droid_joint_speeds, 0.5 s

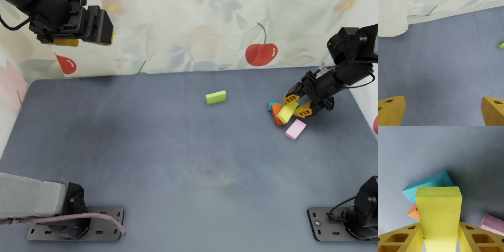R joints -1 99 59 -47 -30 36, 302 -230 42, 5 50 -86, -58 -69 -43, 29. L joints -4 77 88 -75 11 3, 293 260 265, 43 -21 -88, -18 -97 14, 68. Camera -100 59 542, 56 0 -83, 0 -100 0

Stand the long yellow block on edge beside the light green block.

[0.37, -0.08, 0.00, 0.44, -0.12, 0.44, 0.81, -0.38, 0.14, -0.21, 0.42, 0.23, -0.26, 0.47]
